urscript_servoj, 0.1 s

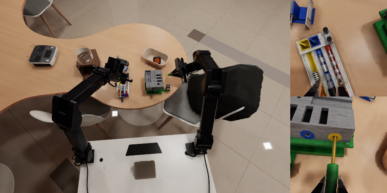R joints -7 133 108 -65 -58 -99, 459 -219 77, 8 84 -54, 100 -4 8, 14. L joints -28 104 81 -34 -1 1, 420 98 127, 49 -24 -84, -44 -90 0, 19. Camera -139 -7 927, 47 -2 -88, -7 -100 -1
servoj([-0.1305, 2.3186, 1.8775, -1.1406, -1.0090, -1.7223]) # right
rq_move(215) # right
servoj([-0.4826, 1.8089, 1.4219, -0.5857, -0.0100, 0.0133]) # left
rq_move(201) # left

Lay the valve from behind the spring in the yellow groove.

rq_move(255) # right
servoj([-0.4927, 1.8582, 1.5658, -0.6974, 0.0615, 0.1926]) # left
rq_move(205) # left
